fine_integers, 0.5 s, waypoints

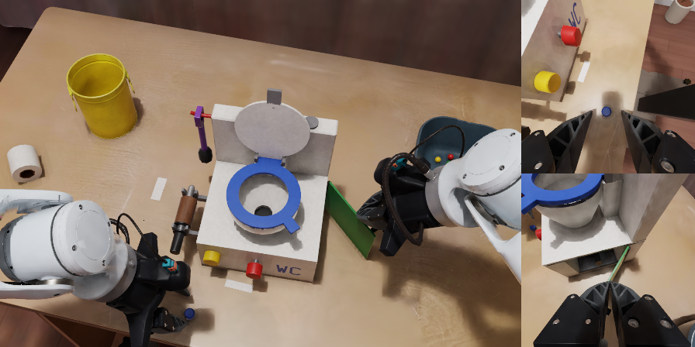R 476 -120 86, 13 56 -82, 98 -21 1, 0. L 295 111 41, 11 -39 -91, -96 -27 0, 42. Camera 93 -59 809, 49 12 -86, 24 -97 0
47623,-11976,8618,-20948,-16913,-6704,0,29491,11053,4141,22686,-17225,4875,4200

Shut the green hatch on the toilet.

44479,-7603,8118,-19590,-16140,-7942,0,29426,11144,4174,22681,-17226,4873,4120
